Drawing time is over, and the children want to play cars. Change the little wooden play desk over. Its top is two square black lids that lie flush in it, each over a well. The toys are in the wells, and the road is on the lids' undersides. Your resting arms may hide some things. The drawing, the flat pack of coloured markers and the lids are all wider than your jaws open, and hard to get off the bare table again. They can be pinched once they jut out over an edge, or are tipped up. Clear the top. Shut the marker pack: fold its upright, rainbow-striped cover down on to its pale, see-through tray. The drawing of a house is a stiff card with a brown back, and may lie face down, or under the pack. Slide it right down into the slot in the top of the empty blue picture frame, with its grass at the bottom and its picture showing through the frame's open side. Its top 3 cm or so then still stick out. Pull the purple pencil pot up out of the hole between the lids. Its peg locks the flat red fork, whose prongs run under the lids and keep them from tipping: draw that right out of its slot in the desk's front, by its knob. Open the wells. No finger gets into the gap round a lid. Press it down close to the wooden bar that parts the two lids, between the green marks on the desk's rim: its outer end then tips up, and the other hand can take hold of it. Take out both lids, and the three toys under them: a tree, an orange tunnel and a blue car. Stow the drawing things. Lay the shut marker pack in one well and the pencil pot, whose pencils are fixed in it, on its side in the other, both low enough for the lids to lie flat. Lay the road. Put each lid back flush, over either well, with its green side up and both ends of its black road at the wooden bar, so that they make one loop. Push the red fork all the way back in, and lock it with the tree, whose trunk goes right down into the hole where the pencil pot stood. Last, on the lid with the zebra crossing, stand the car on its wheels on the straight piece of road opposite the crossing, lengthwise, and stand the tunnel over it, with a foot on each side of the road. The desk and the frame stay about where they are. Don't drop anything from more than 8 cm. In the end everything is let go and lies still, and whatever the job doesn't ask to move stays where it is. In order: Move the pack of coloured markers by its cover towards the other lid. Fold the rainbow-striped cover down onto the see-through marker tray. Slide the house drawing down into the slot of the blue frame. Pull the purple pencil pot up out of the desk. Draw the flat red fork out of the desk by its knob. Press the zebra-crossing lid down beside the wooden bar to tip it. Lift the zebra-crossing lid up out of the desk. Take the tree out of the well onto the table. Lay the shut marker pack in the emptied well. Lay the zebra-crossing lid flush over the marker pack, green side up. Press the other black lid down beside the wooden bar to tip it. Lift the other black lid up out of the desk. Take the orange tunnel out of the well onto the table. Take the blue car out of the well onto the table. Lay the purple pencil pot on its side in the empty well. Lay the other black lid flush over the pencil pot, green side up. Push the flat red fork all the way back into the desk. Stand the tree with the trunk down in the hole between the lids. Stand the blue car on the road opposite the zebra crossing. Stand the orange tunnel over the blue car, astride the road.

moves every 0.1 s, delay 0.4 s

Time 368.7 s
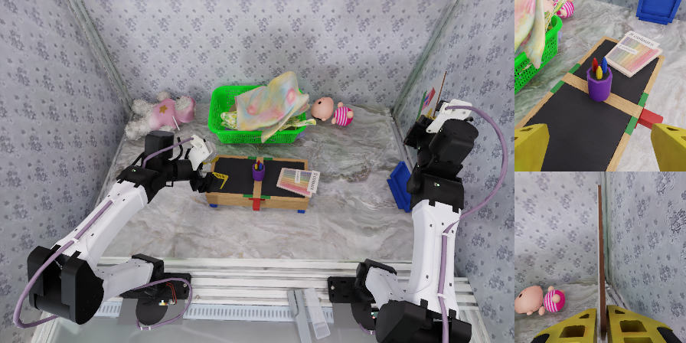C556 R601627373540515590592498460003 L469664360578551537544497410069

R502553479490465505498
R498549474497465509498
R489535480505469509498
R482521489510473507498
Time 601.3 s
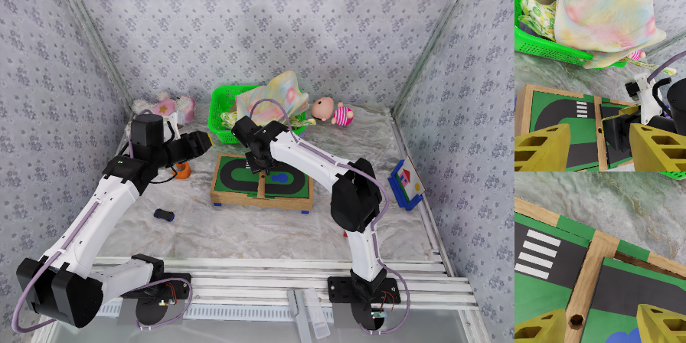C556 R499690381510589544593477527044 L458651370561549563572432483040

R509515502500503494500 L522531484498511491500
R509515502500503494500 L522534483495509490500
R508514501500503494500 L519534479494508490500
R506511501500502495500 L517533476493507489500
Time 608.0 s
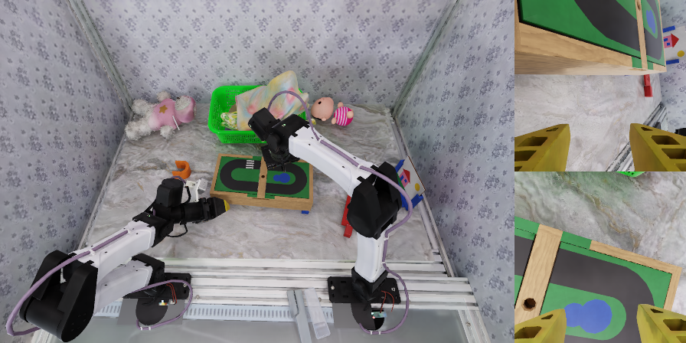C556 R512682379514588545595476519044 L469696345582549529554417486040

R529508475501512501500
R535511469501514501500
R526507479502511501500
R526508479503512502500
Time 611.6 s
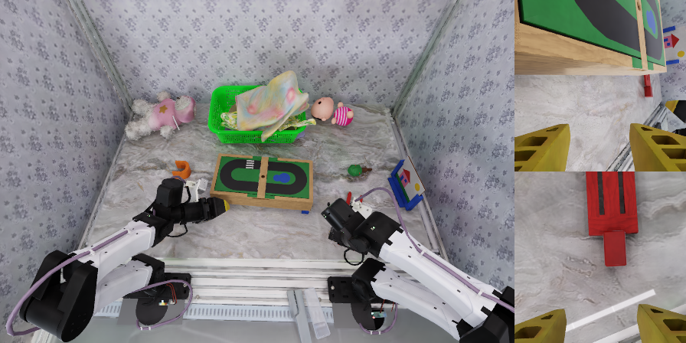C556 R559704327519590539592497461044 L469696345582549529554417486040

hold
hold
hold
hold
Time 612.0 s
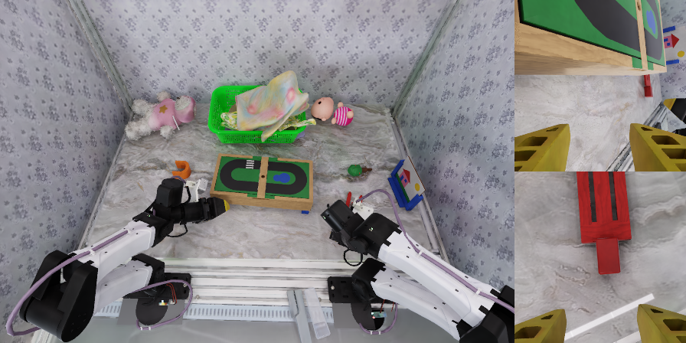C556 R560705328522588541591496459044 L469696345582549529554417486040

R503504502
R505507504500498500500
R509513509499496500500
R509517513499493500500
R503513512499491501500
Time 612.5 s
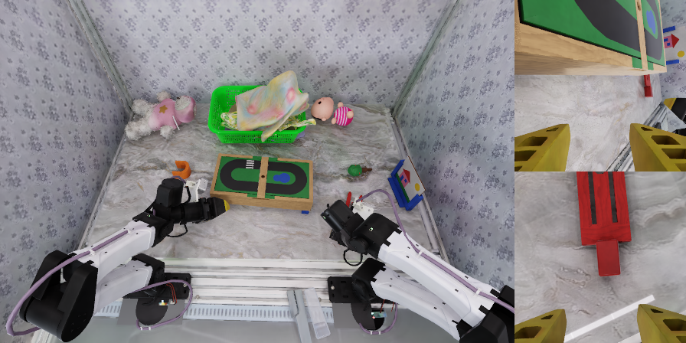C556 R561705328523588541591496459044 L469696345582549529554417486040

R496513512499489503500
R492512513500489504500
R492512511500492504500
R491511510500493504500
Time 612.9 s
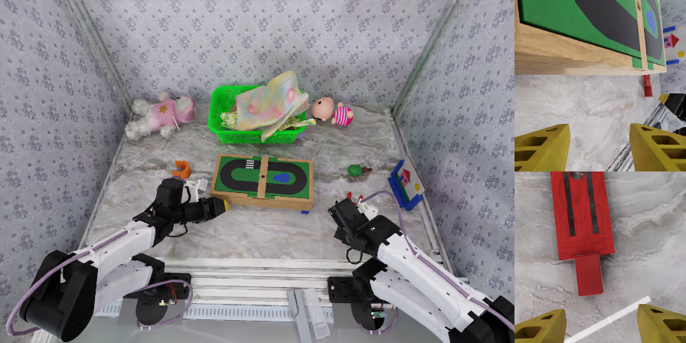C556 R567710330527588540589493455044 L469696345582549529554417486040

R490509510500493504500
R492510509500495504500
R492509508499495504500
R492507507500495504500
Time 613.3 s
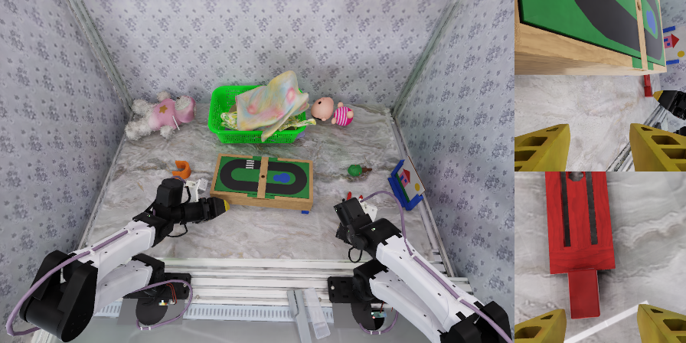C556 R568713333525587541591493459044 L469696345582549529554417486040

R492507507500495504500
R492508506499495504500
R492507505499496504500
R492504504499496504500
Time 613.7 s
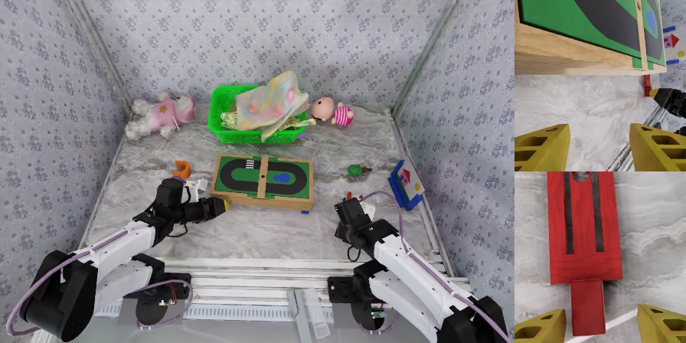C556 R568716334525587542591493460044 L469696345582549529554417486040

R492502503500496504500
R492501502499496504500
R492502502499496504500
R492502501499496504500
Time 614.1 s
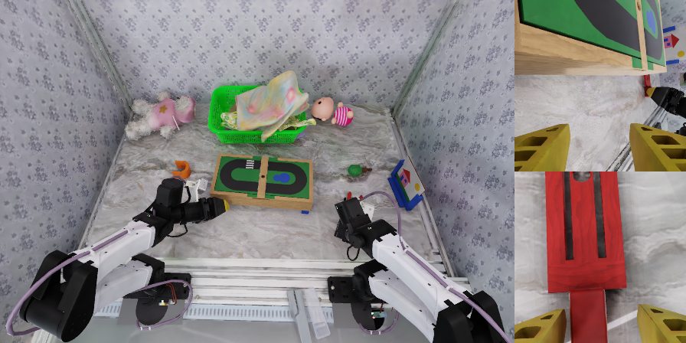C556 R568718335525587542592493461044 L469696345582549529554417486040

R493501501499497503500
R495501501499498502500
R498500500
R499500501
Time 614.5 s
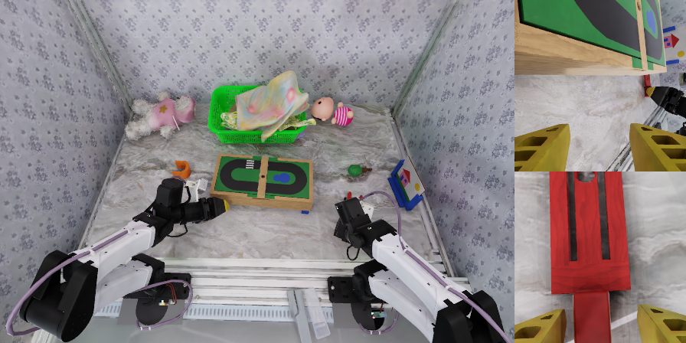C556 R567718336523587543592495462044 L469696345582549529554417486040

hold
hold
R500499501500500500460
R500499500500500500460
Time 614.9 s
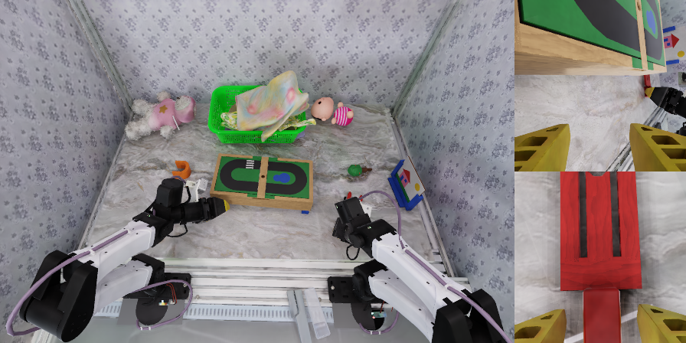C556 R566718336520588542593496464044 L469696345582549529554417486040

R500499500500500500478
R500499500500500500480
R500499500500500500480
R500499500500500500480
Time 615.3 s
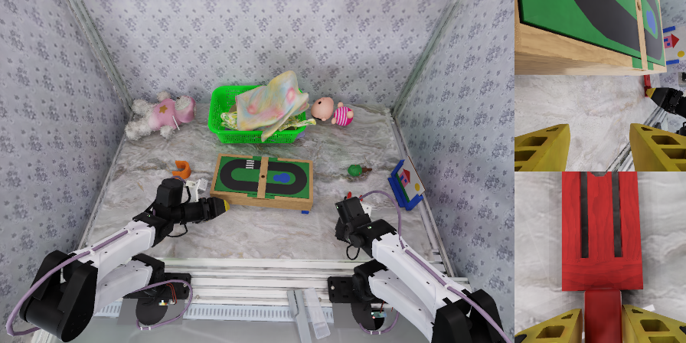C556 R566718336520588542593496464022 L469696345582549529554417486040

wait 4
R501491500
R500484500
R500465500
R500450500
R494440500
R490442496497499499490
R480459493494498498490
R473474493492498498490
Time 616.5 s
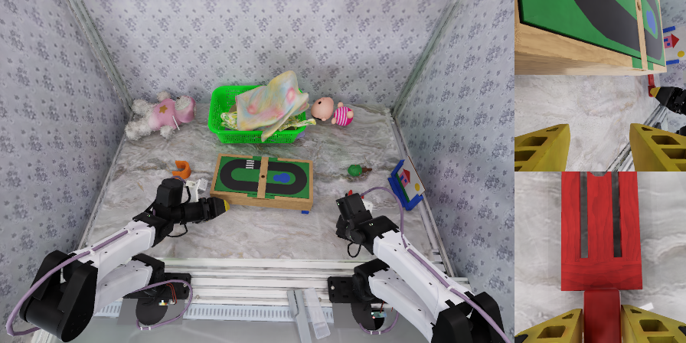C556 R566713337520588542593497464021 L469696345582549529554417486040

R470486494492500497490
R483490495495503496490
R481488497499504497490
R477486498501504497490
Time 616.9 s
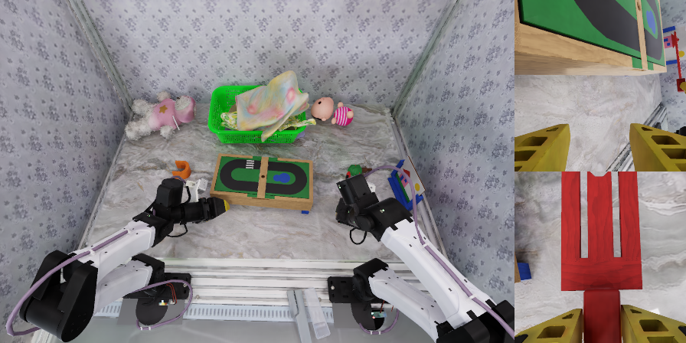C556 R558693340514588546595501470021 L469696345582549529554417486040

R468486498500502496490
R476488500501504497490
R478489497502504497490
R477490493503504496490
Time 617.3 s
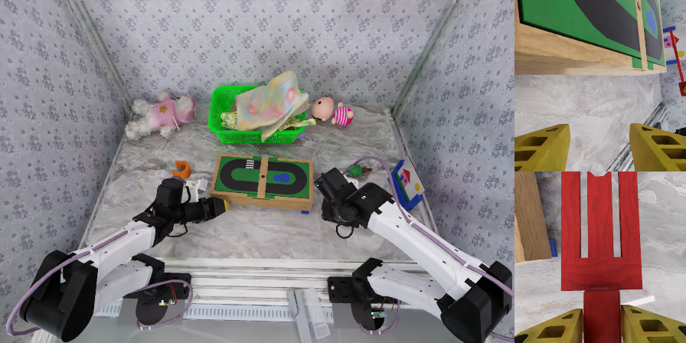C556 R548691339513591539597498474021 L469696345582549529554417486040

R470490491503502495490
R478492494503503495490
R480493492504504495490
R479493489504503495490
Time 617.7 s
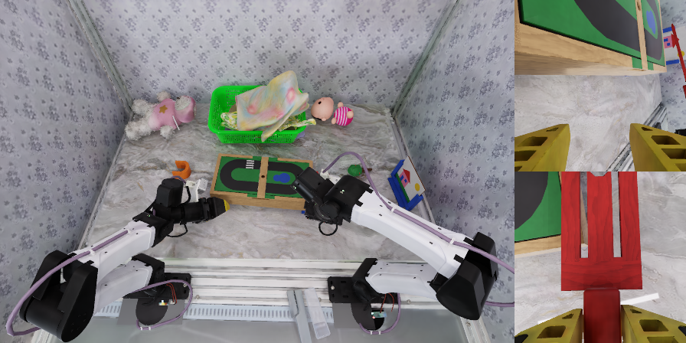C556 R535688338511592538597498478021 L469696345582549529554417486040

R472493485504502495490
R480494489504503496490
R482495488505503495490
R482496484506502495490
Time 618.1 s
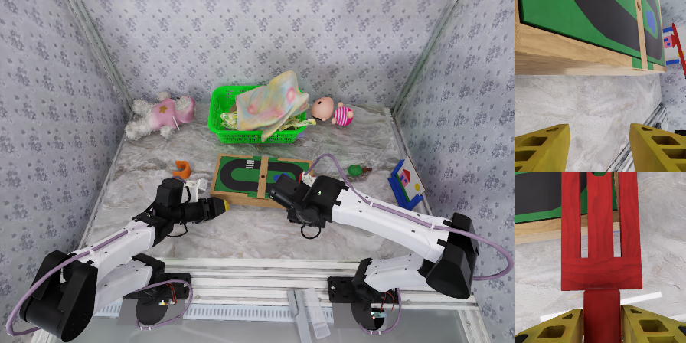C556 R523687335510592539598497481021 L469696345582549529554417486040

R476497480506501495490
R484497485506502495490
R486498484507503495490
R486498481508502495490
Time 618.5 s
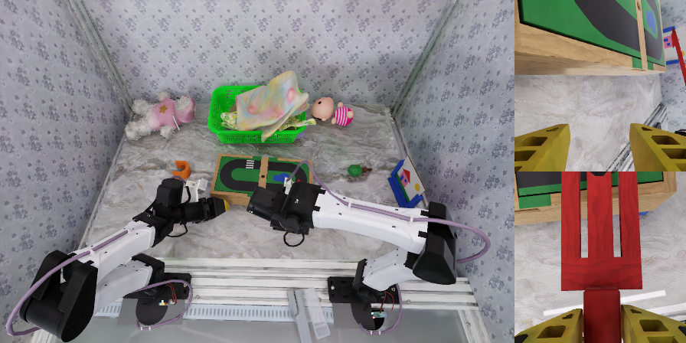C556 R512686330509592539599498484021 L469696345582549529554417486040

R481499475508500495490
R487499482507501495490
R490501482508502496490
R491504480508502496490
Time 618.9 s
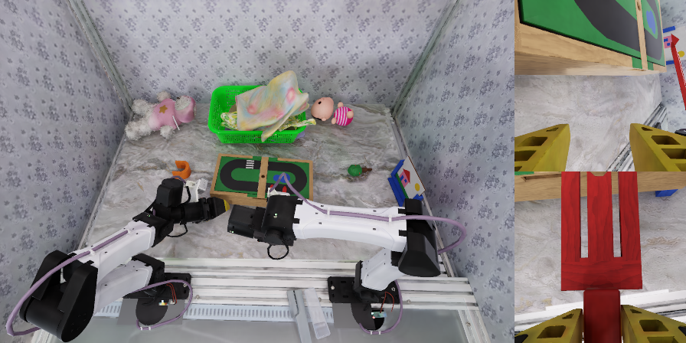C556 R502686323508591541599498487021 L469696345582549529554417486040

R488506474509500496490
R492517482508501496490
R499522493508502496490
R504525502508503497490
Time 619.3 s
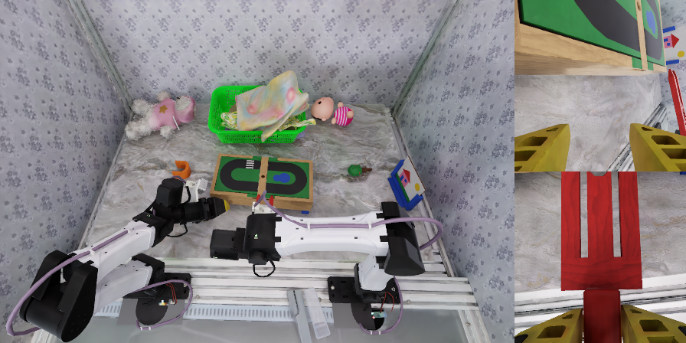C556 R493688314506590543599498490021 L469696345582549529554417486040

R505525505507503497490
R505521509507502497490
R504516512507501497490
R506513514507501497490
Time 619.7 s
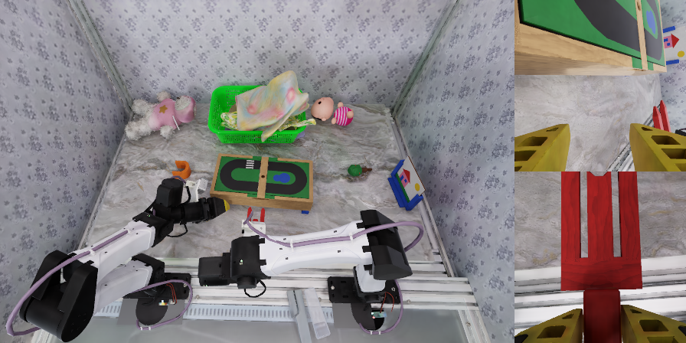C556 R488692307506589545600498492021 L469696345582549529554417486040

R507511515507501496490
R508510516507501496490
R509509517507500495490
R510508517507500494490
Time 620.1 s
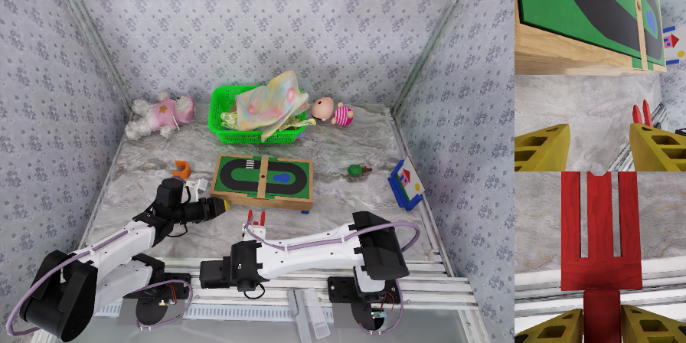C556 R488698307505589545600499491021 L469696345582549529554417486040

R510506517506500494490
R509505514506499495490
R510505511506499494490
R510504508506499494490
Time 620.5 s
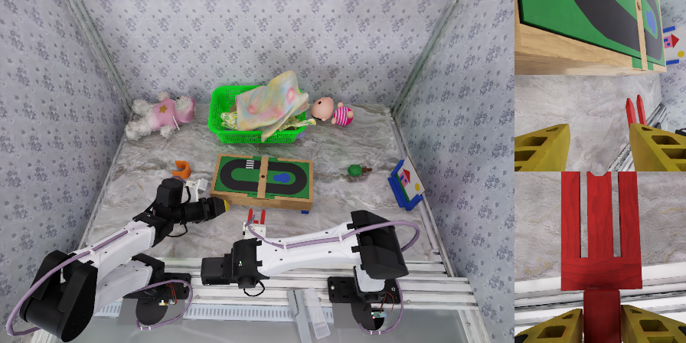C556 R487700309505589546599500489021 L469696345582549529554417486040

R510503508506499495490
R510503508506500495490
R510503508506500495490
R508502507505500495490
